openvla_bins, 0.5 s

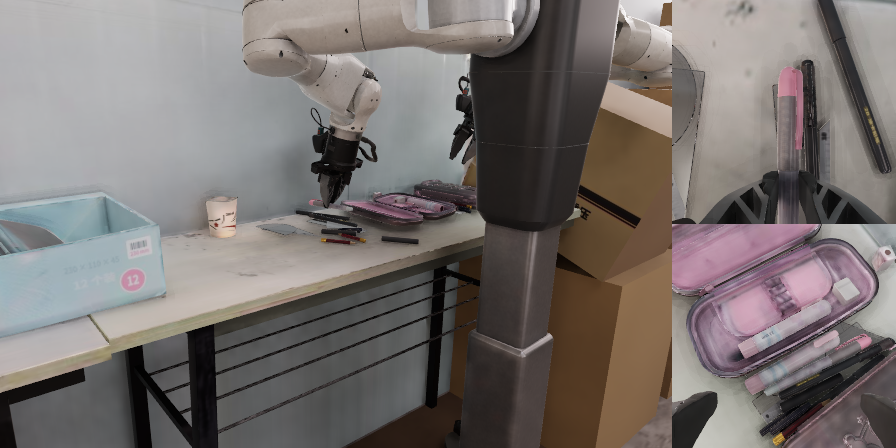R 318 -169 1302, -47 87 17, -14 -26 96, 82. L -13 -49 1169, -20 89 42, 68 -18 71, 10. Camera 315, 1 -97 -26

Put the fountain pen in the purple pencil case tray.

128 128 128 128 128 128 255 147 120 138 134 132 124 10
